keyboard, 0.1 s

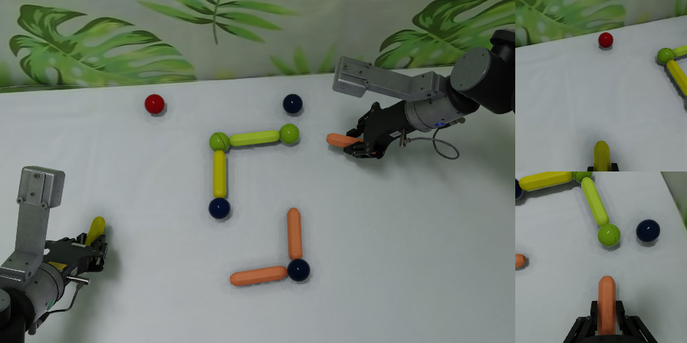R 155 783 418, -49 86 12, 24 0 97, 22. L -250 783 249, 13 78 62, 98 -1 -19, 21. Camera 830, 0 91 42, 100 0 0

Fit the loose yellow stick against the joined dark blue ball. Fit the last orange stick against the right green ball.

R> a3 r6 e4 x7 L> d5 r6 x6
